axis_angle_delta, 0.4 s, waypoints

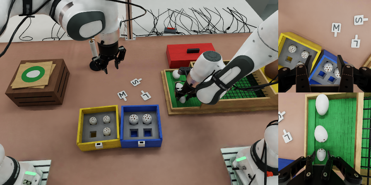R 360 -271 47, 11 12 -99, 1 -99 -12, 51. L 359 94 312, 8 5 -100, 49 -87 0, 50. Camera -195 7 869, 60 -4 -80, -7 -100 0

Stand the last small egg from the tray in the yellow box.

right position: 0.1 0.1 -0.2; rotation: 0.26 0.96 -0.03 0.2; gripper: 3.6
left position: 0.0 0.0 0.0; rotation: -0.64 0.72 0.28 0.1; gripper: 5.0
